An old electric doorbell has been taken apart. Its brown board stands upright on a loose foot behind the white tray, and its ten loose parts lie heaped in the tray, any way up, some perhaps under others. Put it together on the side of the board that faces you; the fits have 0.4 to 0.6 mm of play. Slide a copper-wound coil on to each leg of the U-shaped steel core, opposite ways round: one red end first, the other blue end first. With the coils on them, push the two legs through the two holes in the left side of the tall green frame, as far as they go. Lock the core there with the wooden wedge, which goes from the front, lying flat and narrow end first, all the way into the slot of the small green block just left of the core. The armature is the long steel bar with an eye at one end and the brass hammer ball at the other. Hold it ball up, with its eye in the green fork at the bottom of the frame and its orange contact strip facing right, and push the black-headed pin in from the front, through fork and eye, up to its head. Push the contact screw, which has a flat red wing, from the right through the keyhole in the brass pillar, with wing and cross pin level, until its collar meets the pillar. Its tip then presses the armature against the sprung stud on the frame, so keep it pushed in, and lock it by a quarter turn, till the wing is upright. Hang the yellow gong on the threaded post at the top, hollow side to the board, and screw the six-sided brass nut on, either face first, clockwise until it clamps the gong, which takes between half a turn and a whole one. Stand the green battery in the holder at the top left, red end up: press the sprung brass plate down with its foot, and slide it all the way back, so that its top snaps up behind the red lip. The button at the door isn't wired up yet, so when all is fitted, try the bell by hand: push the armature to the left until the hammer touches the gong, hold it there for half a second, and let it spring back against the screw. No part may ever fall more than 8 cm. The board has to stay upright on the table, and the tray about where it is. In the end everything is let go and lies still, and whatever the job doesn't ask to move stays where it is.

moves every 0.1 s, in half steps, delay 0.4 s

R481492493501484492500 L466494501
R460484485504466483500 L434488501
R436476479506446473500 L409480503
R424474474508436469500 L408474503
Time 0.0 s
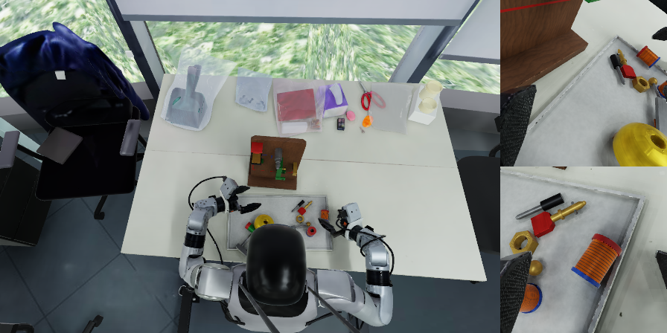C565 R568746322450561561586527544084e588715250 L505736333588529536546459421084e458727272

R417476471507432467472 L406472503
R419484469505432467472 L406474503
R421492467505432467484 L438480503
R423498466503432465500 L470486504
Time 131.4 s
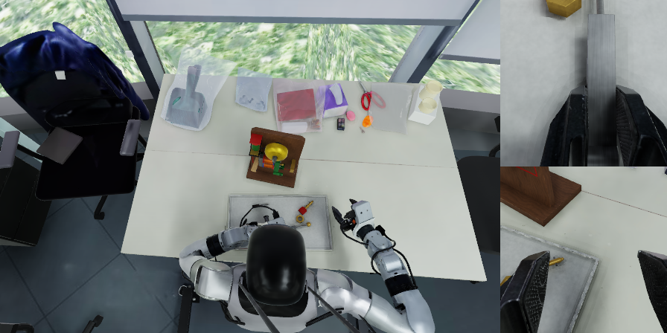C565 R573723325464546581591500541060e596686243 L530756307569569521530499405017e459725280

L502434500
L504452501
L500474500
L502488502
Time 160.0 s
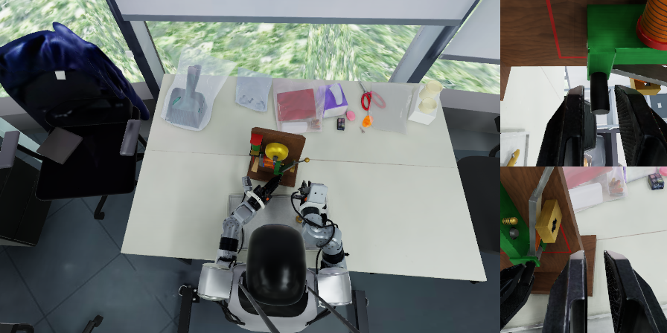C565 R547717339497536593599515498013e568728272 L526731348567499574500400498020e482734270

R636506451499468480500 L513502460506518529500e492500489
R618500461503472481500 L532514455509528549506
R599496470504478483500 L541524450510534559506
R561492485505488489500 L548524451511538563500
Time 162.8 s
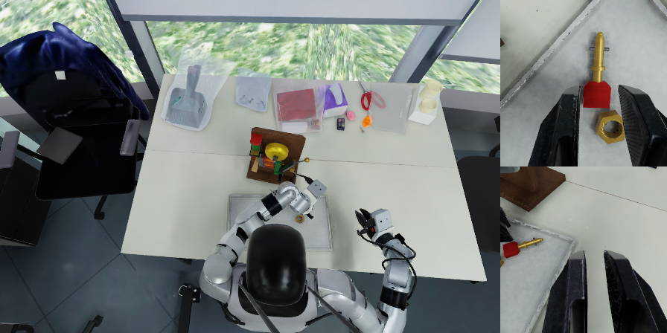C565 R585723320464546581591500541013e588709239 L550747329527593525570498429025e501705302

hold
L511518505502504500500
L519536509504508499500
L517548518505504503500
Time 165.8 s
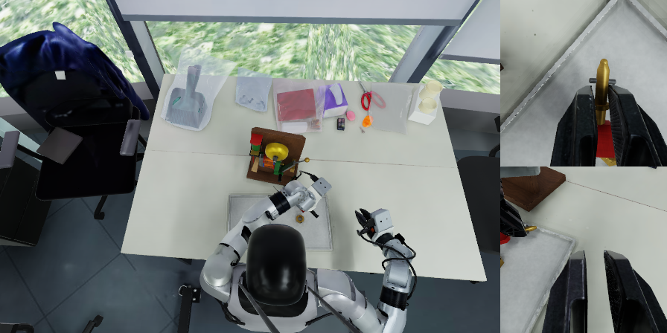C565 R585723320464546581591500541013e588709239 L554748332527593526568500427010e505698302

hold
L488486498506496485490
L477474495512494468490
L472452490517494447490
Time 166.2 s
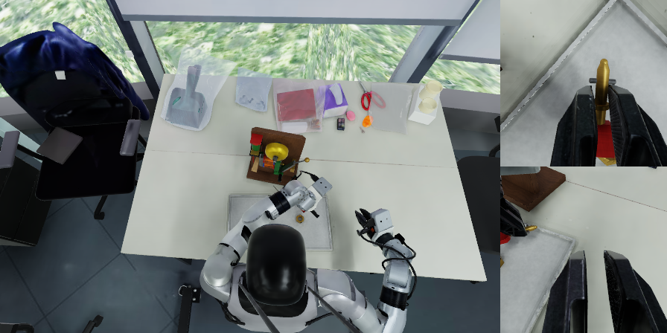C565 R585723320464546581591500541013e588709239 L554748332528593525568500427010e504700302

L472430490525494436490
R467498497503498490500 L470424488527494432490
R435496495507496479500 L468422490528492429490
R396494490516490473511 L469420492530490429490
R375494489522486473511 L463422495530488429490
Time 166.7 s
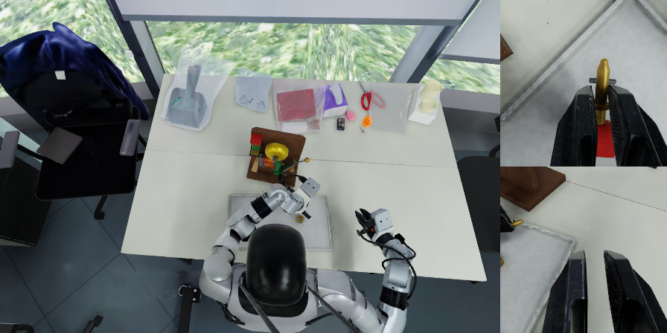C565 R585723320464546581591500541013e588709239 L548746331543585531571490430010e492712300

R363490489532480481507 L463420495530488429490
R357486490539476488500 L459420496531488431490
R345478487546472512500e560414538 L455420496531488431490
R345464487553476533500 L451422497531486431490
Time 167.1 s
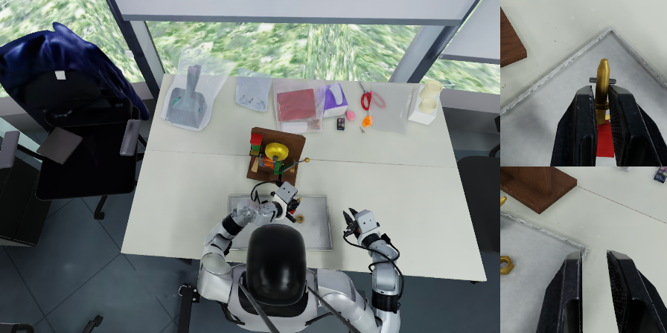C565 R573722319466545583589486543019e587708237 L541736329569557544568470433010e475725289

R359466486553482547500 L449426495531486433490
R363484477547478550500 L447428493531486433490
R391500475534480544500 L444432492529486433490
R410504474525482537500 L442440492525486436490
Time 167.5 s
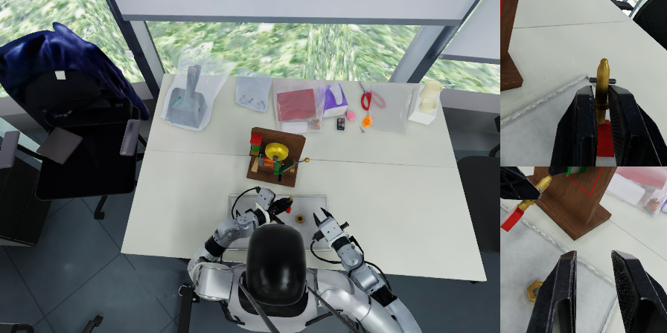C565 R550721318458529586580468550023e592697239 L533726327581519555557453433010e465730272

R447504479513488522500 L450452491521488447490
R470502486506492511500 L460464489516490457490
R486500490501496504500 L477482491509496475491
R491496493 L491494493502498488491
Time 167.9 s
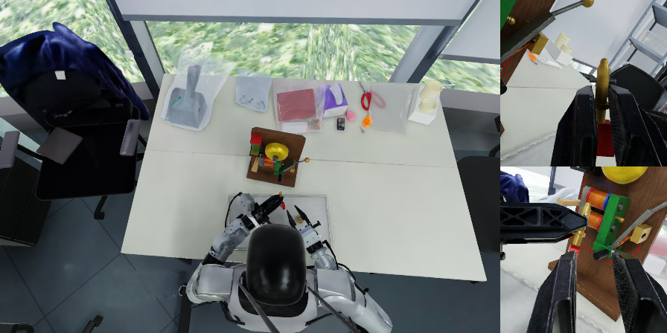C565 R530717318448490585584475549023e585715242 L524714326575476562541443429010e465732259

R491496493 L499502494
R491496493 L501504494
R493496495 L501504494
R495496497 L501504494
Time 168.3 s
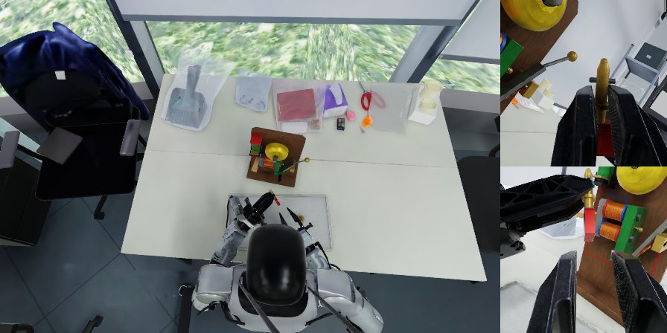C565 R526718316446484582583478551023e582719243 L518707326564455562532442425010e469733254

R498496498 L503502494
L503500495
L501500496
hold
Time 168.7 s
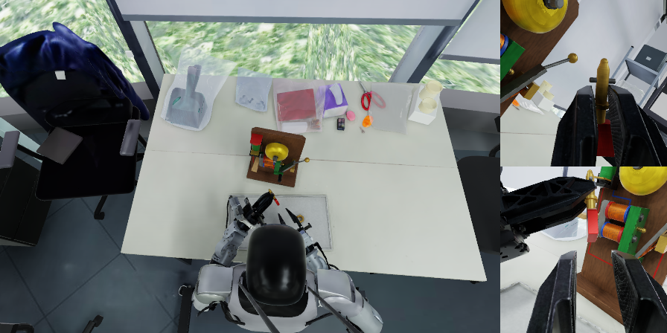C565 R525718316445483582583479551023e581719243 L518707326563454562532442425010e469733254

hold
hold
hold
hold
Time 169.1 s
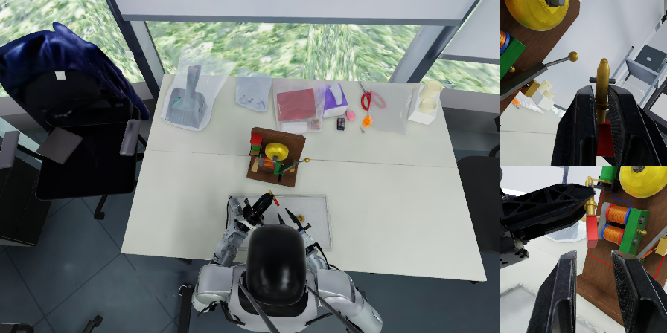C565 R525717316445483582583479551023e581719243 L518708325563454563531441426010e469733253

R492498513
R483496525500498498500
R481496525
R485500520
R486500518
R488498518
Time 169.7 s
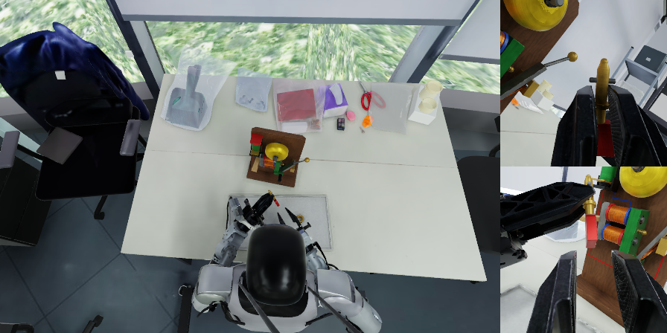C565 R524717317445482582583479551023e581720244 L518708325563454563531441425010e469733253

R490498514
R490500514
R490498514
R490498514
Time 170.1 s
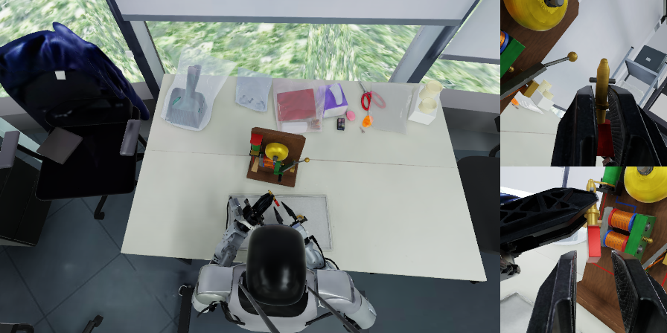C565 R521716321445483582583478552023e579723248 L518708325563454563531441425010e469733253

R491500511
R495502509
R499504504
R500504502500498498477
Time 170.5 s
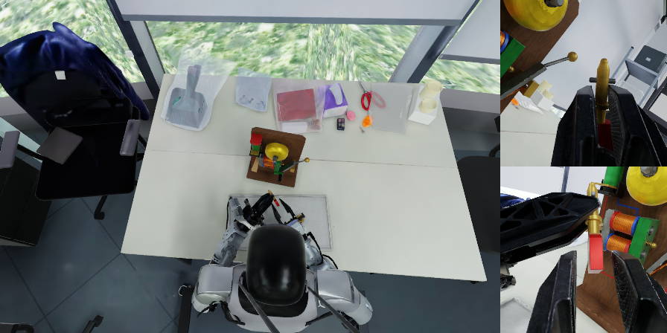C565 R520715323445483582583478552023e577725250 L518708325563454563531441425010e469733253

R500502502500498498477
R500502502500498498490
R500500502502500500493
R500502502502500500493
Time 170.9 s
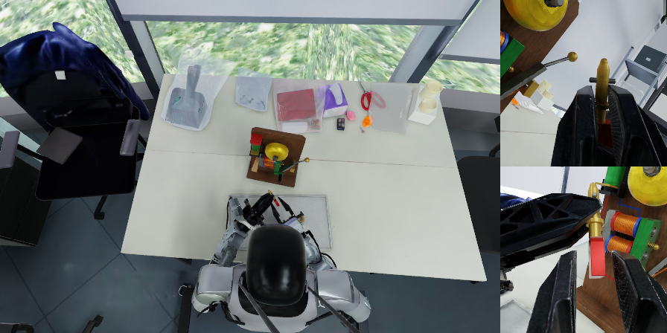C565 R519715324445483582583479552017e577725252 L518708325563454563531441425010e469733253

R500500502500500500493
hold
hold
hold
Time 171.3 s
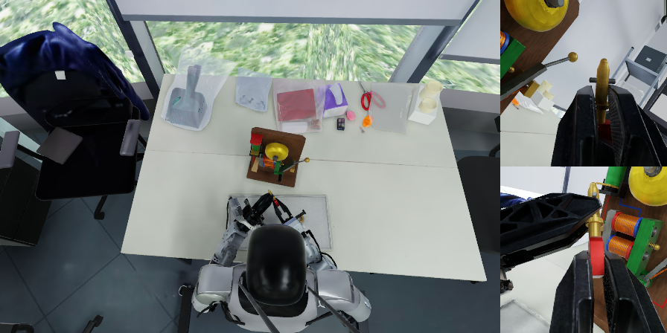C565 R519715324444483581582478552008e577725252 L518708325563454563531441426010e469733253

hold
L502498500502502500514
L502498500502502500513
L502500500500500500510
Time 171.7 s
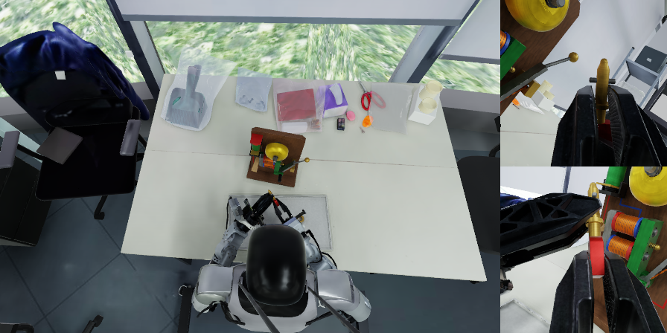C565 R519715324444483581582478553008e577725252 L517708325563454563532441426010e469733253

L498504502
L499504504
hold
L486512488
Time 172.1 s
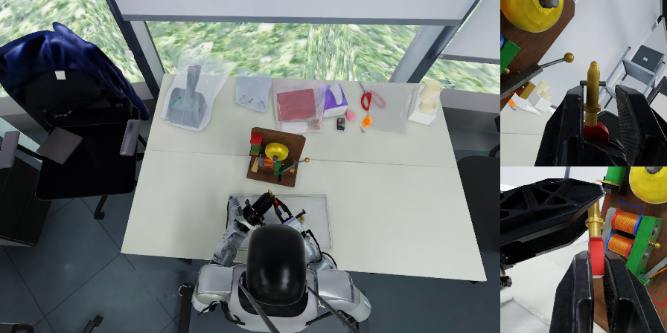C565 R519716324444484581582478552008e577725252 L518707325563453561530442424021e469733253

L472522474
L462528461
L458524461
L452510493490502497500
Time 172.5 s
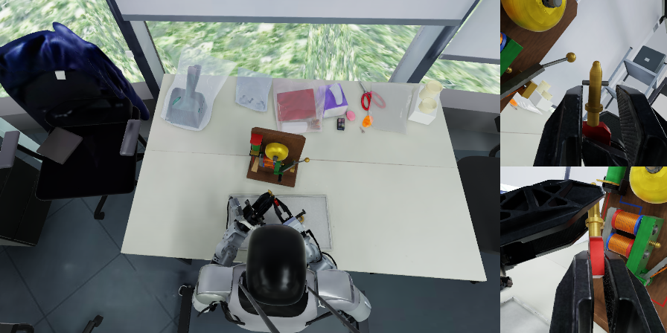C565 R519716324444484581582478553008e577725252 L518708325563454562531441425021e469732252

L447500524475506497500
R528496510508502485493 L459502550459512494538
R555490520516504471493 L472510562448512491538
R586484536524506456493 L499530567444512490524
